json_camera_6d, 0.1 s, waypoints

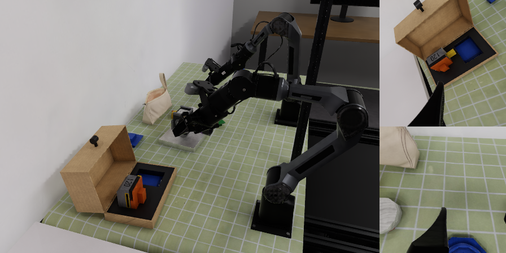R 63 -185 1615, -68 47 57, 30 -52 80, 77. L -7 9 935, -67 48 57, 62 -8 78, 81. Camera 745, 0 -86 -52
{"right": {"position": [0.063, -0.185, 1.615], "rotation": [-0.667, -0.713, -0.216, 0.303, -0.525, 0.795], "gripper": 0.077}, "left": {"position": [-0.007, 0.009, 0.935], "rotation": [-0.415, -0.877, 0.243, 0.618, -0.076, 0.782], "gripper": 0.081}}

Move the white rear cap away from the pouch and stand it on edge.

{"right": {"position": [0.055, -0.166, 1.575], "rotation": [-0.603, -0.689, -0.401, 0.101, -0.565, 0.819], "gripper": 0.080}, "left": {"position": [-0.007, 0.009, 0.935], "rotation": [-0.418, -0.876, 0.240, 0.617, -0.080, 0.783], "gripper": 0.081}}
